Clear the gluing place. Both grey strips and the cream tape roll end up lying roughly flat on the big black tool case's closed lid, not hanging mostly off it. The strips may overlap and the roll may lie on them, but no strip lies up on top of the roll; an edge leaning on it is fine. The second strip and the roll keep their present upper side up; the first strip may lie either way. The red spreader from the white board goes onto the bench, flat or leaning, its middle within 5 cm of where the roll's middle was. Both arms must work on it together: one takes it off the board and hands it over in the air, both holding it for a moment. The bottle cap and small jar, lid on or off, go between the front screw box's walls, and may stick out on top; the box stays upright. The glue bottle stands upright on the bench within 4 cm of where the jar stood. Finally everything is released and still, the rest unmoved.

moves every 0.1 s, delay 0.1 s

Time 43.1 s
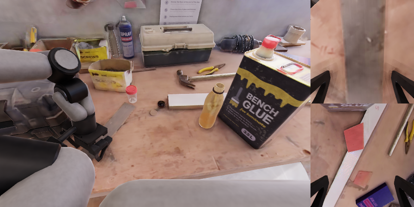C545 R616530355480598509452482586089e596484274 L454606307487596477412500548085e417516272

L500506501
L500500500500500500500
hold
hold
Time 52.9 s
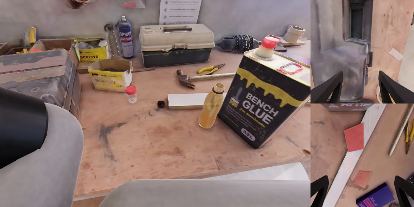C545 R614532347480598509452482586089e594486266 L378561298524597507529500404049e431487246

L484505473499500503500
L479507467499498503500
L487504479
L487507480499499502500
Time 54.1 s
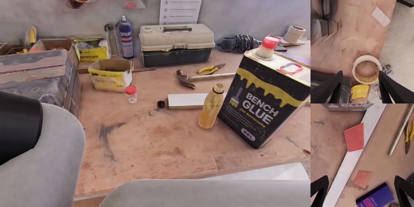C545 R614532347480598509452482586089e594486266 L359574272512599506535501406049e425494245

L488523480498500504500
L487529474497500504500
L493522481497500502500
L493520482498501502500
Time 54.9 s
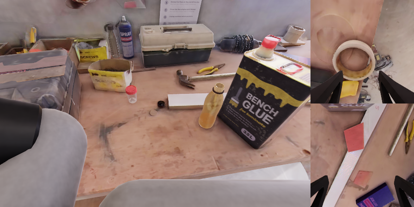C545 R614532347480598509452482586089e594486266 L350590259503600503534502406049e420503246

L497511490499502501500
L498510491
L500510491498502500500
L500509492
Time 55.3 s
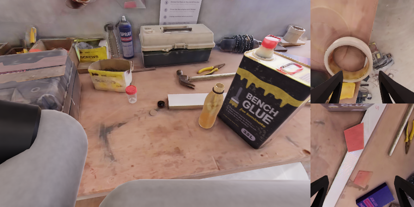C545 R614532347480598509452482586089e594486266 L348594257501600503532502405049e418506247

L499507493499502501500
L499507493
L500507493498502501500
L500507493
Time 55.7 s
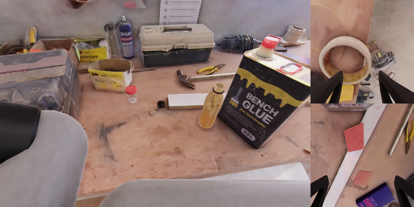C545 R614532347480598509452482586089e594486266 L347597256499600503530503404049e417508247

L501504495
L502503497
L502501497
L501501497
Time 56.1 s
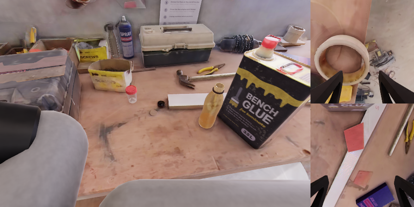C545 R614532347480598509452482586089e594486266 L347598255498600502529502404049e417508247

L501500497
L502501496
L502500497
L501500498
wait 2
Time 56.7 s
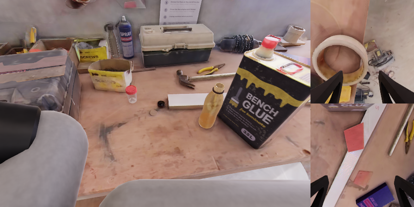C545 R614532347480598509452482586089e594486266 L347598254499600501529501404049e417509247

L499504497
L497509495499500499500
L498513496
L500512499
L500511502
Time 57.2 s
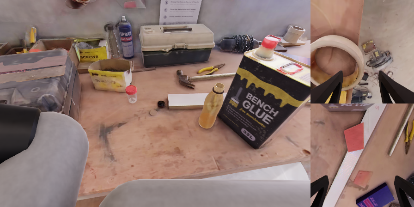C545 R614532347480598509452482586089e594486266 L347602252500600500529500404049e416511247

L498511502
L499511501
L499511502
L499506503501500501460
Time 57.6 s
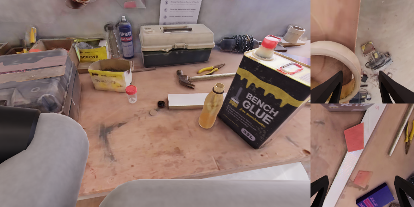C545 R614532347480598509452482586089e594486266 L347607251500600499529499404049e415514247

L499502503501500500460
L498498503501500500465
L499499503501500500486
L499499503501500500488
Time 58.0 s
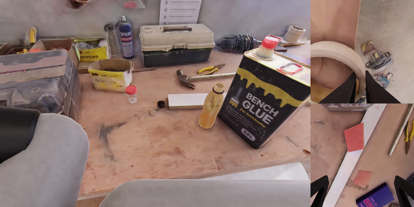C545 R614532347480598509452482586089e594486266 L347608251500600499529499404012e414515247

L499499503500500500488
L500499502500500500488
L500490501
L500481500
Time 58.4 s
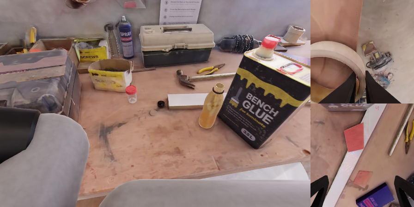C545 R614532347480598509452482586089e594486266 L347608252500600499529499404012e414515247

L499475501
L498472501
L499482502
L499492500
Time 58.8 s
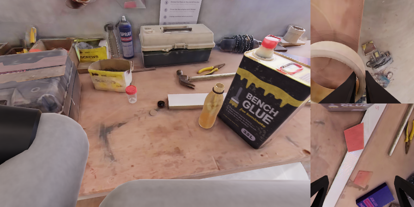C545 R614532347480598509452482586089e594486266 L347601253500600499529499404012e415512247

L501498500
L501498500
L501498501
L501498501
hold
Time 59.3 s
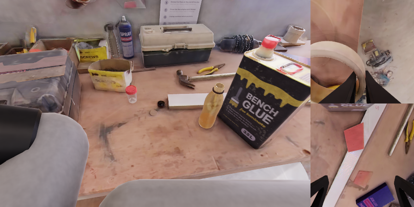C545 R614532347480598509452482586089e594486266 L346599252500600499529499404012e416511247

hold
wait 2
L505486503504503503490
L510473507509506505490
L513455512511506507490
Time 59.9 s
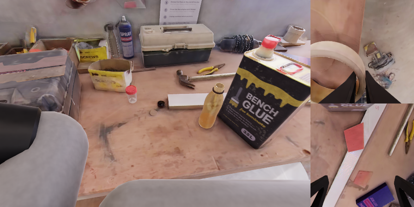C545 R614532347480598509452482586089e594486266 L350598254500600504526503404012e418507246

L516446516510505508490
L521445521509505506490
L521448522508505505490
L519452528508505505490
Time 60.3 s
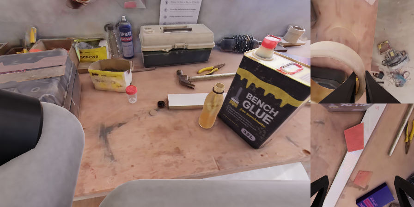C545 R614532347480598509452482586089e594486266 L358580260494598516519517403012e428491242

L518455535507504504490
L514466536505503503490
L512477531502503502490
L511483529501502502490
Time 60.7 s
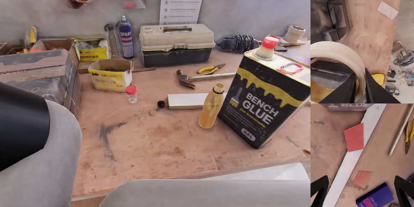C545 R616530355480598509452482586089e596484274 L367563281492597525513526404012e440480249

L506489519
L505492519
L508493526498501501490
L512492535498503500490e503496500
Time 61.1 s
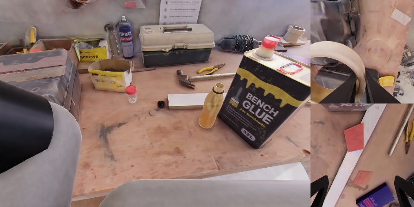C545 R614532347480598509451482586089e594486266 L369561282491596527511527404012e441479242

L506495520e499498493
L507494521
L510495530499501500490
L514495537498502499490
